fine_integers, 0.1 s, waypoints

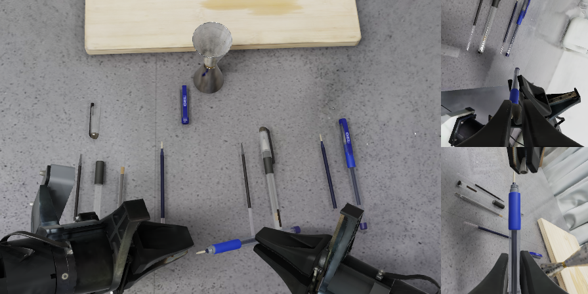R 240 -81 108, 50 81 -29, 68 -16 72, 9. L 238 15 146, 23 -85 -47, 36 -37 86, 7. Camera 154 5 718, 30 -6 -95, -2 -100 6
24016,-8072,10824,-14555,-19641,-18111,900,23772,1457,14590,19879,5223,67,730

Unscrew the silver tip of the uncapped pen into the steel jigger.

24064,-8120,10769,-14707,-19698,-18066,0,29004,1401,15312,21837,2797,2888,0
